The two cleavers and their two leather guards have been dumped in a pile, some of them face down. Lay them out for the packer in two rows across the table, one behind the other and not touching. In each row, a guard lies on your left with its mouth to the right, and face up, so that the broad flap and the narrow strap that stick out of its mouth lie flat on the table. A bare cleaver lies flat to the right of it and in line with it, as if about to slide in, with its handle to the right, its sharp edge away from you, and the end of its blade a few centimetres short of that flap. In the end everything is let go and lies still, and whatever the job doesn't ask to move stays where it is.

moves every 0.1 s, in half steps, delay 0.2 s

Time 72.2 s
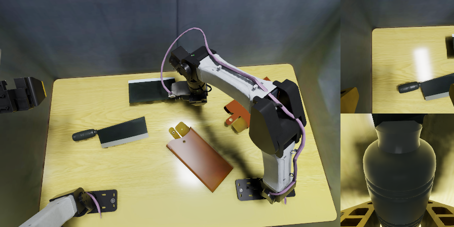C573 R530670317520598503496498600036 L413599294496585552600499509091

R513496479492496494490 L499516474484498499500
R511494480492496496490 L499516476486498499500
R511494480492496496490 L501516476486498499500
R511494480492496496490 L501514480488500499500
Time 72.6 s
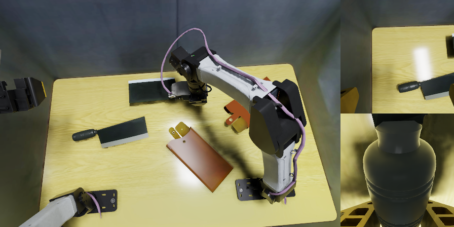C573 R530670317520598503496498600036 L413600293496586551600499510091

R511494480492496496490 L501514480488500499500
R511494480492496496490 L501512482488500499500
R511494480492496496490 L501512482488500499500
R511494480492496496490 L501512482488500499500
R511494480492496496490 L501512482490500502500
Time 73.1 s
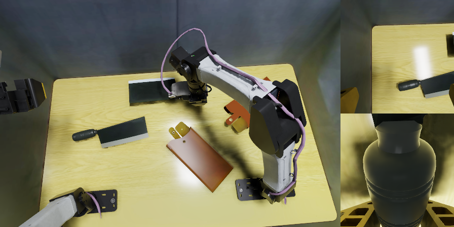C573 R530670317520598503496498600036 L413600293496586551600499510091

R511492482492496496490 L501510482490500502500
R507492486494498498490 L501512482490500502500
R502492492 L501510484490500500500
R500492496 L501510484490500500500
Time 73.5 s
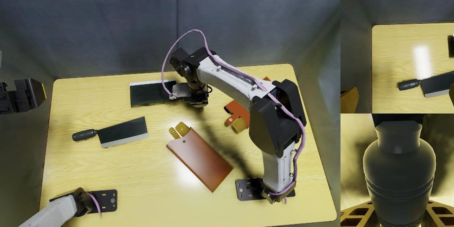C573 R532670315522598500495501600036 L412600292495586550600499510091

R498492496 L501510484490500500500
R498492496 L501510484490500500500
R498492498 L501510484490500500500
R498492498 L501510484490500500500
R498492498 L501510486492500500500
R498492498 L501508488494500502500
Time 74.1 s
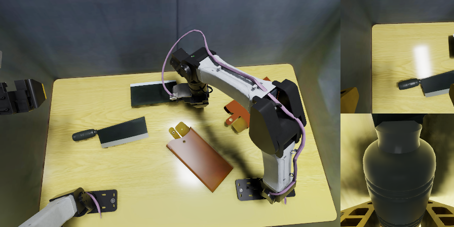C573 R532670315522597500495501600036 L413601292496587549599499510091

R498492498 L500504492
R498492498 L500504494
R498492498 L500502496
R496494500 L502502498
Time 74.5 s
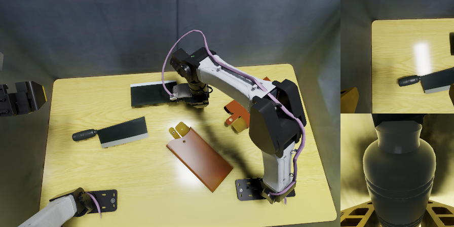C573 R532670314523597499495502600036 L412601291495588547599500511091

R496492502
R496494502
R496494502
R496494502
R496494502
R496494502
R498500500502498500490
R498508500504500496490
R500514498504500494490
R502522498504502492490
R506520500504502494532
R506516504504504494532
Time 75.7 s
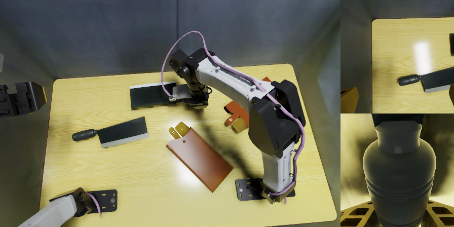C573 R532671313523597499494502600036 L412601290495588547599500511091

R506514506504504496528
R508512504502504496500
R506494504502502496500
R504476504502502494500
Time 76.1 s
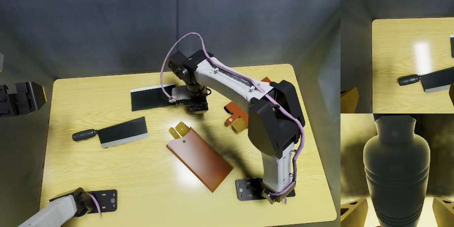C573 R531671313523597500494502600067 L412601290495588547599500511091

R504448502502504496500
R504424502502504496500
R508434496502504494500
R518428491502510496500
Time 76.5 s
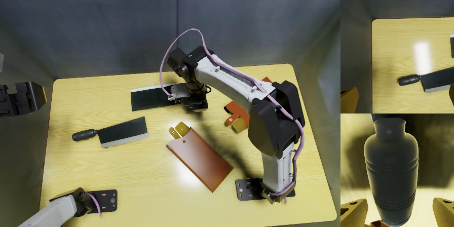C573 R530665314523597501494501600067 L412601290495588547599500511091

R529424485502516498500
R527440487502514498500
R539440490508524502500
R551444488510532504500
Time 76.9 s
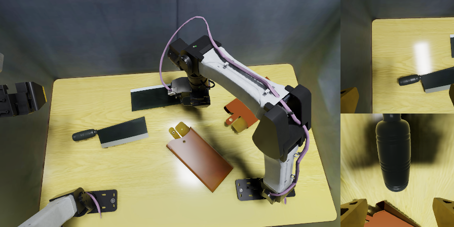C573 R531654313521598502497499600067 L412601290495588547599500511091

R567446487512542511511 L526516497494496498500
R577450486511548513511 L552532496488490493500
R567462489511546513516 L572542495484484491500
R552474494512542511511 L570542495486476491500
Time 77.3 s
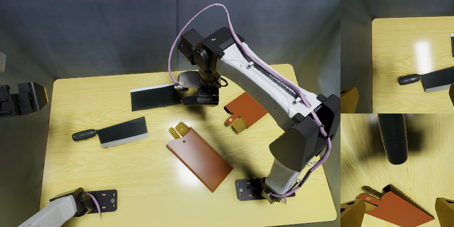C573 R539643311516599505513493599077 L416604291496590544600500509091

R540484496512538511506 L564540495486470493500
R528496501508530508500 L540528496490472496500
R530492503510530508500 L540528498490470494500
R534486506510530510500 L546536500488470493500
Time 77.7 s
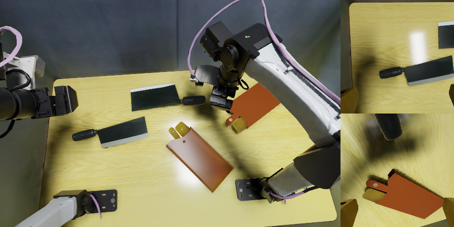C573 R546637308511599508530489595088 L430610290498593536599497513091

R540482502512534511500 L562548499482470493500
R532486505510528508500 L548540502486476495500
R532486505510528508500 L546538502486472495500
R532488503510530508500 L550540500486472495500
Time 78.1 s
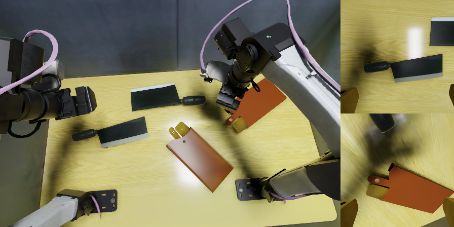C573 R551633308507599512542486590088 L440616289498596529598495522091

R540486500510534510500 L564546501484472495500
R532490503510528508500 L548540502486476495500
R532486505510528508500 L546540504486474495500
R532488505510530510500 L554540505488472495500
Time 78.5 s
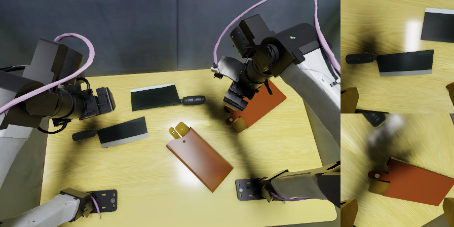C573 R556629306504599515553485583088 L450621289498598522595495530091

R540486504512534511500 L570546501484474493500
R532490505510528508500 L556538503488478495500
R530486507512528509500 L554538505486476493500
R532486509510528510500 L560538503486474491500
